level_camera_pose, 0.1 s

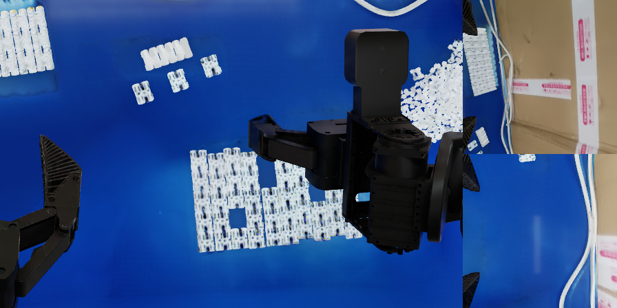R 264 855 162, -4 91 42, 100 0 9, 95. L -62 646 108, 1 58 82, 100 1 -2, 95. Camera 847, 21 97 13, 98 -21 0
R566714290496591542600500509095 L485662277501558582600501498095

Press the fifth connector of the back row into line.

R566714289496591542600500509095
